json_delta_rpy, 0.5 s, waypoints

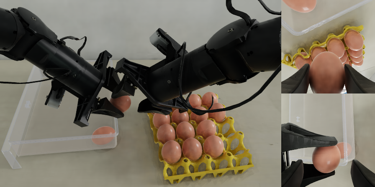R 345 17 156, 33 65 -69, 7 -74 -67, 60. L 357 42 132, 10 -64 -76, 94 -20 29, 42. Camera 14 3 457, 75 -1 -66, -1 -100 1

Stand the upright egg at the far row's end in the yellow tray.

{"right": {"position": {"x": 13.9, "y": 25.0, "z": -23.6}, "rotation": {"roll": 0.3, "pitch": 0.0, "yaw": 0.1}, "grip": 0.56}, "left": {"grip": 0.36}}
